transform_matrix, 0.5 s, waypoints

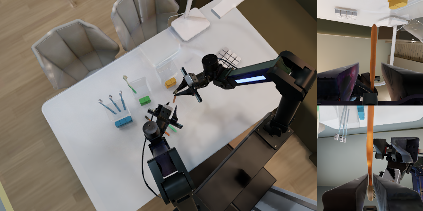R 396 -29 278, 26 94 -20, -96 28 6, 7. L 373 8 216, 32 -91 -27, 94 35 -7, 35. Camera 285 172 1032, 16 -14 -98, -67 -74 0
right matrix: -0.114 -0.958 0.264 0.396 -0.180 0.282 0.942 -0.029 -0.977 0.060 -0.205 0.278; gripper: 0.007
left matrix: -0.154 0.935 0.318 0.373 0.232 0.347 -0.909 0.008 -0.960 -0.067 -0.270 0.216; gripper: 0.035

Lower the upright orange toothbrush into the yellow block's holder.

right matrix: -0.247 -0.783 0.571 0.498 -0.203 0.619 0.759 -0.064 -0.947 0.071 -0.312 0.277; gripper: 0.000
left matrix: -0.627 0.685 0.370 0.354 0.347 0.672 -0.654 0.039 -0.697 -0.282 -0.659 0.151
